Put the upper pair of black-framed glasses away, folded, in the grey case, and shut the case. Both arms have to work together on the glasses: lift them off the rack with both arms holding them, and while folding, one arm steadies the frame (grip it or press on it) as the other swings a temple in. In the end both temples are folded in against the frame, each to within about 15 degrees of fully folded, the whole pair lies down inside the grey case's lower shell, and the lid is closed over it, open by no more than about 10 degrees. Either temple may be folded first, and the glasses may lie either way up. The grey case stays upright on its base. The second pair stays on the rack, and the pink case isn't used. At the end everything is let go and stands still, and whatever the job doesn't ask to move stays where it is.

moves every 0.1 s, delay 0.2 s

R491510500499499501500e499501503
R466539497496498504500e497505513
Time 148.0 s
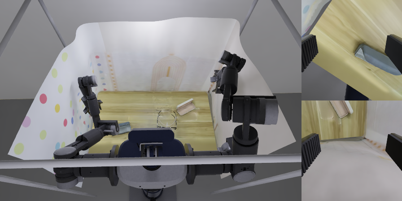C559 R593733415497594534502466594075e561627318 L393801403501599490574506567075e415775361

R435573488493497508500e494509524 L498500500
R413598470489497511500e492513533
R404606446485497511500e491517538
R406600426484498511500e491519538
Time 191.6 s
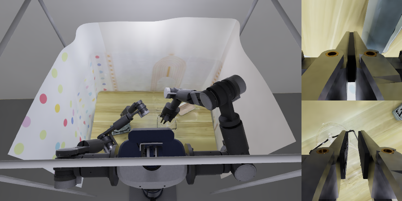C559 R516785376475597496412479543012e551637334 L433833399450587501529517406000e418787349

L502502488
L503504486
L502503491
L501505492
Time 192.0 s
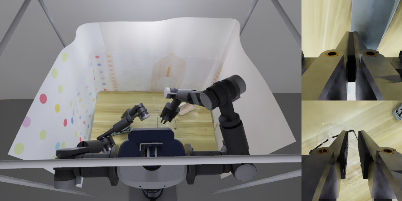C559 R516785376475597496412479543012e551637334 L434834394450587501529517406000e417789347

L501508491
L502510489
L502506492
L501488497500500500520
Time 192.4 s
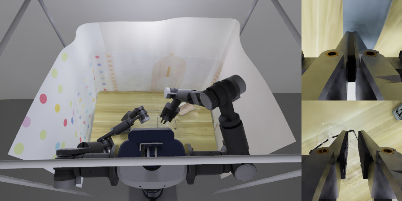C559 R516785376475597496412479543012e551637334 L435837390450587501529517406000e417791345

L500472500500500500520
L501461504500501500540
L501455506501501500534
L501472505501500499524e502488516
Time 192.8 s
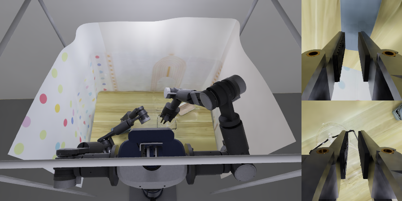C559 R516785376475597496412479543012e551637334 L435830388449586500529517406021e418790345

L502492503501500499508e498494509
L499499502
hold
hold
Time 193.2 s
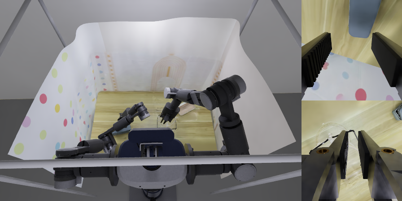C559 R516785376475597496412479543012e551637334 L435821390450587501529518406049e419787350

hold
hold
hold
hold
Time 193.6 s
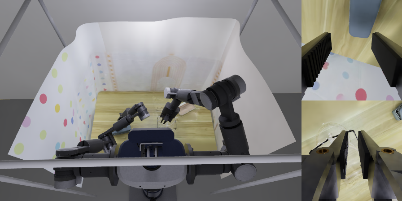C559 R516785376475597496412479543012e551637334 L435821390450586501529518406049e419787350

hold
hold
hold
hold
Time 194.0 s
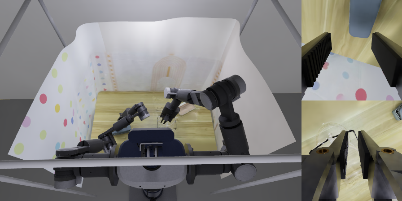C559 R516785376475597496412479543012e551637334 L435821390450586501529518406049e419787350

hold
hold
hold
hold
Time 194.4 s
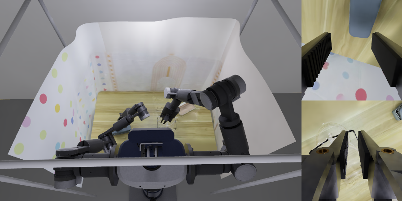C559 R516785376475597496412479543012e551637334 L435821390450586501529518406049e419787350

done
